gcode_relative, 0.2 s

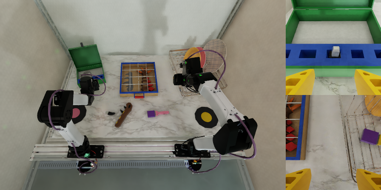R 364 -245 212, 60 4 -80, 4 -100 -2, 53. L 447 339 76, 86 23 -46, 26 -97 0, 47. Camera -116 -2 854, 51 -2 -86, -1 -100 2

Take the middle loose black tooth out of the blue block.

T1 G91 G1 X0.0 Y0.0 Z0.0 A0.0 B0.0 C0.0 S53.0
T2 G91 G1 X2.1 Y0.1 Z-1.1 A-0.8 B-0.3 C0.4 S47.9
